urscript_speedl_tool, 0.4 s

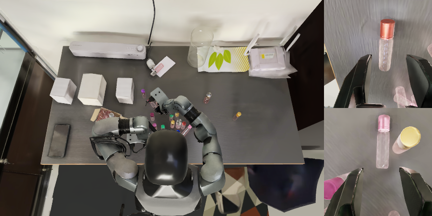R -22 982 369, -38 86 33, 76 9 64, 36. L -57 996 206, 10 99 1, -4 -1 100, 36. Camera 1053, -1 94 35, 100 1 0

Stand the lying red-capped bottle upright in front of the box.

speedl(in_tool([0.000, 0.001, -0.001, 0.00, 0.00, 0.00]), a=5) # right
rq_move(141) # right
speedl(in_tool([0.001, -0.001, 0.003, 0.01, 0.02, 0.05]), a=5) # left
rq_move(140) # left
